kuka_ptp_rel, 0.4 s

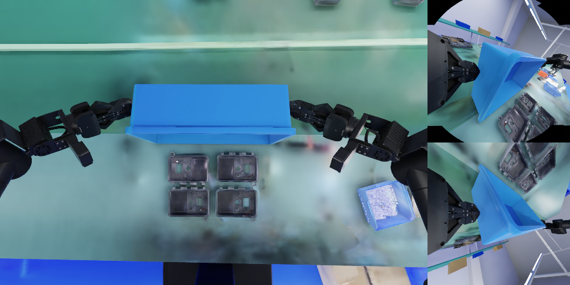R joints -16 -58 29 -79 12 -45 28, 473 -216 189, 42 78 -46, 61 13 78, 0. L joints -34 66 -53 -80 -7 -42 -19, 473 222 190, 42 -79 -45, -60 13 -79, 0. Camera 316 -24 881, 7 3 -100, 1 -100 -3

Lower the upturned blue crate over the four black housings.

R: PTP_REL {A1 3.93, A2 -2.96, A3 -2.79, A4 -3.59, A5 4.98, A6 -1.95, A7 -6.84}
L: PTP_REL {A1 1.61, A2 3.02, A3 1.12, A4 -3.05, A5 -5.79, A6 -2.14, A7 6.70}
